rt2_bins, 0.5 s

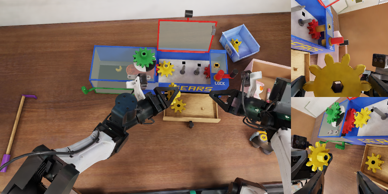R 294 -192 209, 55 74 -37, 19 -55 -81, 38. L 314 -60 189, 52 -83 -20, -9 -29 95, 69. Camera 28 23 885, 37 -1 -93, -5 -100 -1

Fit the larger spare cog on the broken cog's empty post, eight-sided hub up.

0 133 159 121 179 150 132 158 121 138 132 90 140 134 113
